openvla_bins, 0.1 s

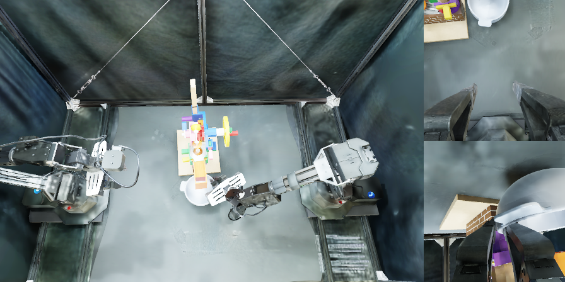R 5 151 1013, -45 -11 89, -81 47 -35, 4. L -269 110 810, 49 36 79, 1 91 -42, 44. Camera 1043, 2 -43 -90

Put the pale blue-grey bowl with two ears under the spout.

128 128 128 128 128 128 0 128 128 128 128 128 128 189
